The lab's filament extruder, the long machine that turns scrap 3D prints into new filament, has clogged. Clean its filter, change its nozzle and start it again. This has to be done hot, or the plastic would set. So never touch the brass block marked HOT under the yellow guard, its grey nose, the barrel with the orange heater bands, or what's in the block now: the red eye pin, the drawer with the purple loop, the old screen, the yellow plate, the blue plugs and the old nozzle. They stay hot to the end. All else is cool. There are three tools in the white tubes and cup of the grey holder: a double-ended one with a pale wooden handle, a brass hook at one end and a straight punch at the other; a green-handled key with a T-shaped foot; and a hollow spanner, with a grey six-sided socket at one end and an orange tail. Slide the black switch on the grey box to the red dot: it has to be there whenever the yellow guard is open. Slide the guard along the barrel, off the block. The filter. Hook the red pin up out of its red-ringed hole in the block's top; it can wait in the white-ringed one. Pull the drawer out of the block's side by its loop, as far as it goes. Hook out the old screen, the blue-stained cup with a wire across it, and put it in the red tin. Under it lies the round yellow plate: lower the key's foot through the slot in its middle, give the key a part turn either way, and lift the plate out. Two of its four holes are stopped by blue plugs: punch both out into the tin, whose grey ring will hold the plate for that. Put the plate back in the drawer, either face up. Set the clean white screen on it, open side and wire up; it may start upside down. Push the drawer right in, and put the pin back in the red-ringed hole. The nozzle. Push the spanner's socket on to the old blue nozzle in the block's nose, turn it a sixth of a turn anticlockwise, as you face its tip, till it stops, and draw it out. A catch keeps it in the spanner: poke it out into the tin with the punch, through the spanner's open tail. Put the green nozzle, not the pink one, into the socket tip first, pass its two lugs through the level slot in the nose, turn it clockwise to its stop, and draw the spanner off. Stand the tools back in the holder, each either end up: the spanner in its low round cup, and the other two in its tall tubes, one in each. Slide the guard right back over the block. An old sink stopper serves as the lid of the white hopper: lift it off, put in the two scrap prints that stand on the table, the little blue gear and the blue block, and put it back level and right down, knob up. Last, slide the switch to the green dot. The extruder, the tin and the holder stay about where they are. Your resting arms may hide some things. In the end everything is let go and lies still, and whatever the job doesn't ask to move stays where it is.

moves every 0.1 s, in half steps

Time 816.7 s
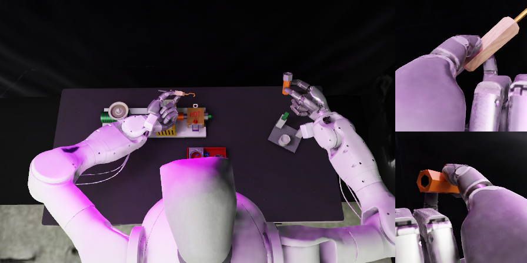C569 R574727377407483531484442420017e629714262 L480752385555450567567575500009e403706296

R500496502497502508490e500502500
R500494504497504512490e498506500
R500490504497504518490e498510500
R502486506496504526490e496512500
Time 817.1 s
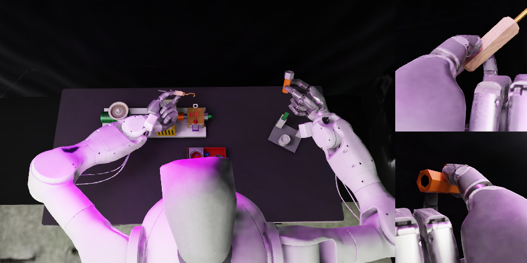C569 R574725378410474534488439422017e629716262 L480752385555450567567575500009e403706296

R505486508494506530490e496514500
R507486509491508533490e496518498
R511488509491510539490e494520498
R517492511488512543490e494522496
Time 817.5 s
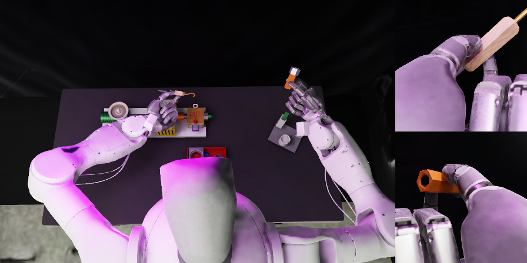C569 R577722380423453542501432426017e628720262 L480752385555450567567575500009e403706296

R523494512486514545490e492524495
R529500512486514547490e493524493
R533510511484516551490e493526493
R537518511480516553490e491528489
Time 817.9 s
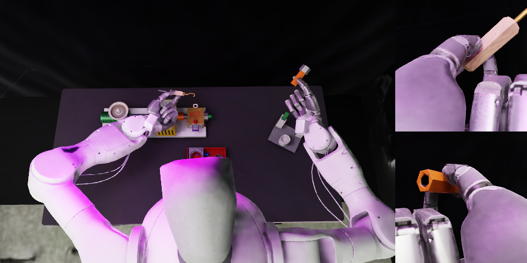C569 R584723383449435557519427434017e626725260 L480752385555450567567575500009e403706296

R541528509478516554490e489530489
R544538506477518556490e489530487
R542548503475518556490e489528485
R540558499473516556490e487528483
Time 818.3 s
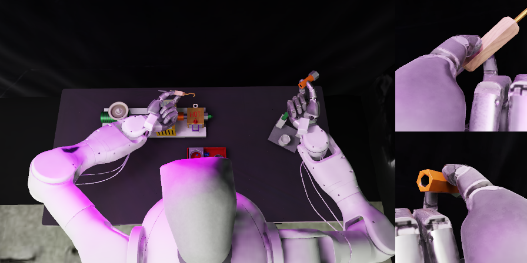C569 R593732384487433573541429443017e624731257 L480752385555450567567575500009e403706296

R539566495471516556490e487528481
R535574489471516556490e486528479
R527580484471516556490e486528479
R522584480469516556490e486526477
